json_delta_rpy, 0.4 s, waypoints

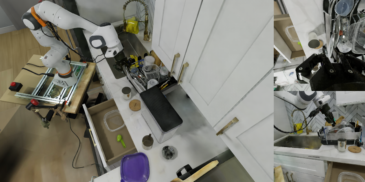R 590 -108 217, 38 -23 -89, 82 52 22, 29. Camera 796 -838 1092, -10 55 -83, 98 18 -1

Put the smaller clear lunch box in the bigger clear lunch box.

{"arm": {"position": {"x": 68.1, "y": 70.3, "z": -9.7}, "rotation": {"roll": -1.9, "pitch": -3.6, "yaw": -1.7}}}
